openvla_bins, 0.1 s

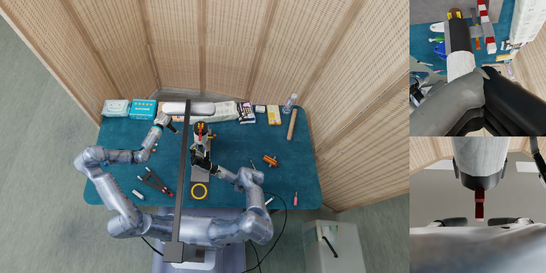R -23 37 1094, 5 -98 -20, -100 -6 3, 25, tips -9 102 117, -23 121 145, -29 85 92, -45 83 82, -60 78 70. L -128 -67 1175, 76 24 61, 5 -95 31, 90, tips 0 72 136, 12 151 145, 19 65 66, 34 65 59, 50 71 53. Camera 1322, 0 -46 -89

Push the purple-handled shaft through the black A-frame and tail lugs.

133 129 127 119 127 132 86 128 128 128 128 128 128 128 128 128 128 128 128 128 128 128 124 138 132 128 123 136 216 128 128 128 129 125 128 128 128 128 128 128 128 128 128 128
